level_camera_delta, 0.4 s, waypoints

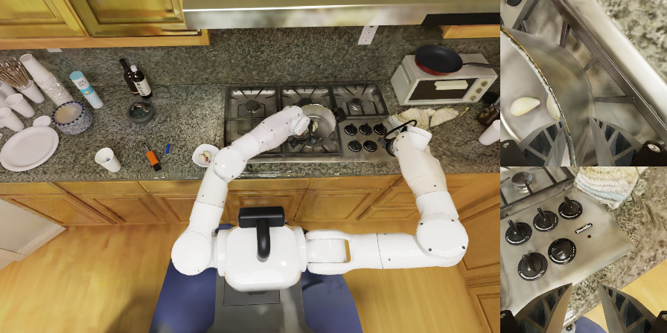R 579 928 607, 28 81 51, 87 1 -49, 28. L 239 1006 720, 30 90 32, -60 44 -67, 18. Camera 1092, -1 87 49, 100 2 0

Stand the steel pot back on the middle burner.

R500500500500500500501 L500501502501500500497
